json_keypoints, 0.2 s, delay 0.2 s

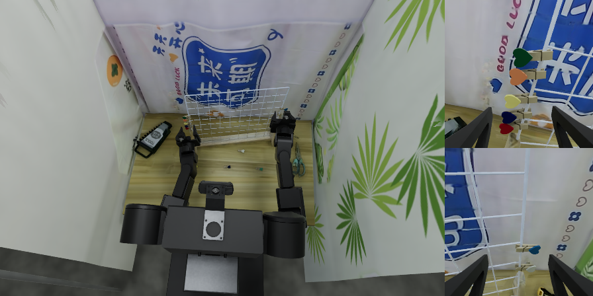R 586 -268 365, 99 -4 -14, -4 -100 2, 61. L 539 175 270, 99 14 5, 13 -97 22, 61. Camera -138 -29 1365, 47 2 -88, 6 -100 1
{"right": {"points": [467.7, -263.4, 381.8, 587.9, -227.6, 363.9, 584.9, -308.5, 365.5]}, "left": {"points": [420.1, 157.7, 264.2, 544.0, 135.4, 278.6, 533.6, 213.8, 260.8]}}

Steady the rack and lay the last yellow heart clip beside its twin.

{"right": {"points": [482.4, -269.5, 382.7, 603.1, -234.9, 364.8, 598.8, -317.0, 365.5]}, "left": {"points": [420.0, 157.7, 264.1, 543.9, 135.0, 278.5, 533.4, 214.3, 260.4]}}
